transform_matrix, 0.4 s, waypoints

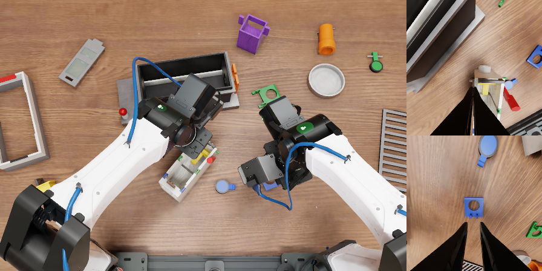R 212 -144 77, 0 -1 -100, 93 38 0, 22. L 282 54 107, 21 -16 -96, -60 -80 1, 3. Camera 28 35 895, 31 -1 -95, 0 -100 1
right matrix: -0.375 0.927 -0.001 0.212 0.927 0.375 -0.006 -0.144 -0.005 -0.003 -1.000 0.077; gripper: 0.022
left matrix: 0.772 -0.600 0.208 0.282 -0.577 -0.800 -0.164 0.054 0.265 0.006 -0.964 0.107; gripper: 0.003

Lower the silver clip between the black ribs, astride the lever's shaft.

right matrix: -0.375 0.927 -0.001 0.212 0.927 0.375 -0.007 -0.144 -0.006 -0.003 -1.000 0.077
left matrix: 0.772 -0.602 0.203 0.282 -0.581 -0.798 -0.159 0.055 0.258 0.005 -0.966 0.101; gripper: 0.000
